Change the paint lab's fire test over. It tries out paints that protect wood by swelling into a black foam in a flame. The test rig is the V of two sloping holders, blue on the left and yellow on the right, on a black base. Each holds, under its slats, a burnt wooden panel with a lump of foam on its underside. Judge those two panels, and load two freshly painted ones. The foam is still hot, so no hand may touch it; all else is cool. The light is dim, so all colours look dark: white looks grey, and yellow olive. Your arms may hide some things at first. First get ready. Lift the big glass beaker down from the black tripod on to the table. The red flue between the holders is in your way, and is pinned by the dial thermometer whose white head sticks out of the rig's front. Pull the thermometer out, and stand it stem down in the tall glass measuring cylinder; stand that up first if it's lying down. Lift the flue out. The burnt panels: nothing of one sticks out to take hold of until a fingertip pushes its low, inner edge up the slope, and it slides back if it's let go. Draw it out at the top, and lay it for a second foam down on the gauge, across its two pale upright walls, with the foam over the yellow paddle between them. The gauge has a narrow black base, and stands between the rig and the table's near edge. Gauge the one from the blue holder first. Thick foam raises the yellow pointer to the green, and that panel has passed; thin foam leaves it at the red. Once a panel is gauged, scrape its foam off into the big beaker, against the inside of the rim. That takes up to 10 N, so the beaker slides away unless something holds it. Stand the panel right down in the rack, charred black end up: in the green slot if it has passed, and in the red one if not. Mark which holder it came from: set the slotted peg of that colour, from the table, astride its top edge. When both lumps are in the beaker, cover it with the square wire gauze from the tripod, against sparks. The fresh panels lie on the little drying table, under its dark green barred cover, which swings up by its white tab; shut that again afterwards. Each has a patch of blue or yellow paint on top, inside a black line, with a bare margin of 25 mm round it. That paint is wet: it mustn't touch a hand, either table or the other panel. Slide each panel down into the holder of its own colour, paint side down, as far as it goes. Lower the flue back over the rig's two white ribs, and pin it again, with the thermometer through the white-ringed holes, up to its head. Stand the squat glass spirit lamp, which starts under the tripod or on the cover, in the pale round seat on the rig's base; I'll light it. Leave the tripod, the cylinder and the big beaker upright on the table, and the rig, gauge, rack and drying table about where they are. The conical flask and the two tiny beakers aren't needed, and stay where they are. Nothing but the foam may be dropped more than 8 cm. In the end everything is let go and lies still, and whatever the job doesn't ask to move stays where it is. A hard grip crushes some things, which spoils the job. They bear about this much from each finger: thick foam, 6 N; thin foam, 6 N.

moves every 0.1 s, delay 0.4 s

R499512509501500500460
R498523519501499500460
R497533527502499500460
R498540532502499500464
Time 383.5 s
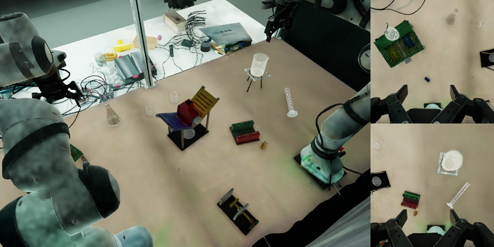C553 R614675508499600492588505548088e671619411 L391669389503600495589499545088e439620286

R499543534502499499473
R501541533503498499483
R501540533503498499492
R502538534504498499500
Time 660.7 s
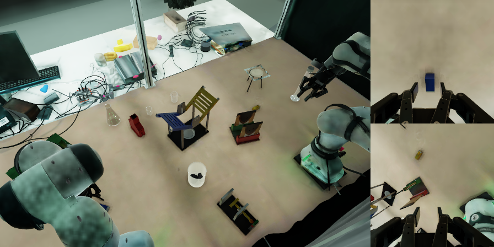C553 R649719451459591490588536469040e685647340 L398783338543589488528499596050e426627302

L496509501
L496509501
L496509501
L497508501
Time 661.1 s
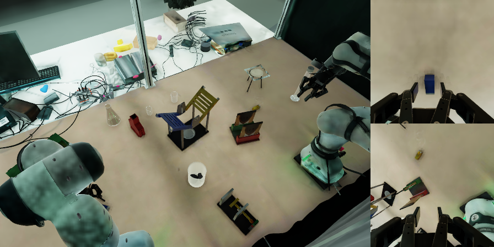C553 R649719451459591490588536469040e685647340 L399785337543589488528500596050e426627304

L498506501
L498503501
L497501502500500500460
L497499502500500500460
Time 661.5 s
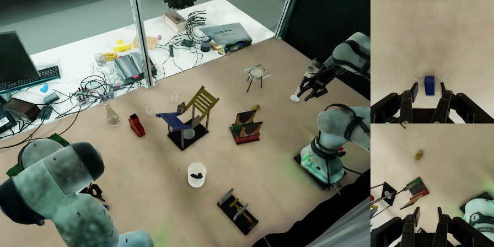C553 R649719451459591490588536469040e685647340 L399786338543590488528500596050e425628304

L498499502500500500460
L499499502500500500464
L501499501500500500474
L501499500500500500479
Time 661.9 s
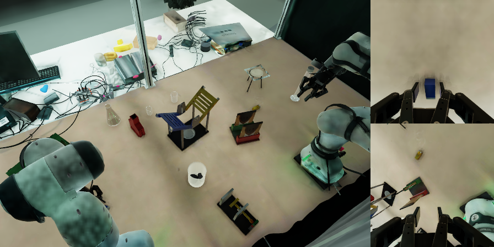C553 R649719451459591490588536469040e685647340 L398788337542590487529500596042e425628306

L501499499500500500479
L501499499500500500479
hold
hold
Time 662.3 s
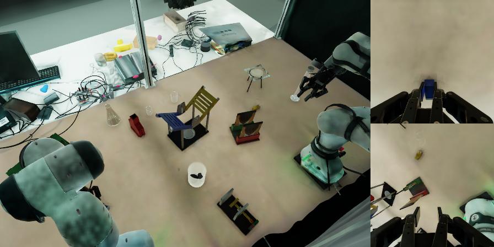C553 R649719451459591490588536469040e685647340 L398788338542590487529500596022e425628305

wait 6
L503478501
L506457502
L518452509502502501490
L529454516505503503490
L539463519506503504490
L546472518506504504490
L546478519505504505490
L543481520506505506490
L531486514505503506490
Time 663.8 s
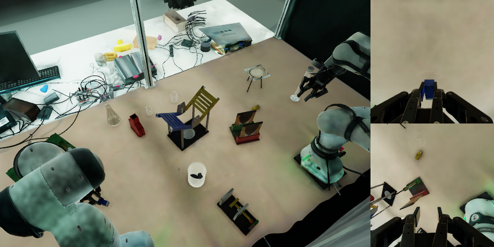C553 R649719451459591490588536469040e685647340 L401778342540591489531498595022e429624296

L530486515505503506490
L531486517506503506490
L536484520506503506490
L529487516505502505490
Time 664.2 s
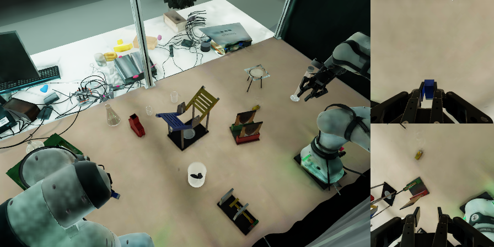C553 R649719451459591490588536469040e685647340 L414771349537592492536494593022e434621287

L531487517506502505490
L532486519506502505490
L537485522507503505490
L531487518506502504490
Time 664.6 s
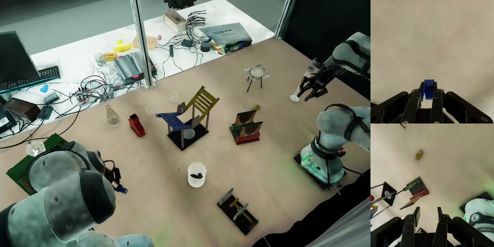C553 R649719451459591490588536469040e685647340 L423768354533594494541491591022e438619282

L533487519506502504490
L534486520507501504490
L538485523507502504490
L531487517506501503490
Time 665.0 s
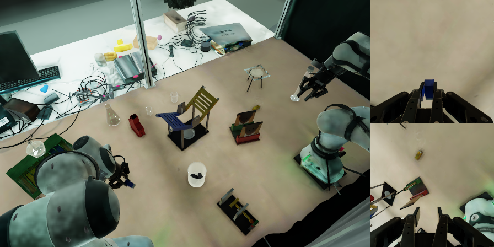C553 R649719451459591490588536469040e685647340 L432764360529596497546489588022e440619278

L532487518506501503490
L533486520507502503490
L538485524507502504490
L532487520506501503490
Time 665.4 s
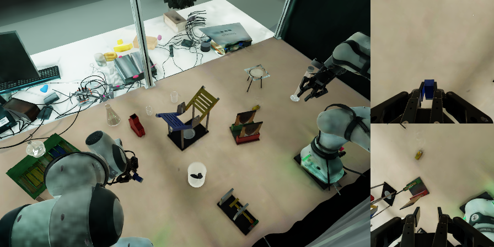C553 R649719451459591490588536469040e685647340 L442761365525597501550486586022e442619276

L533486522506502503490
L534485524506502503490
L538483528507503504490
L530486523505502503490
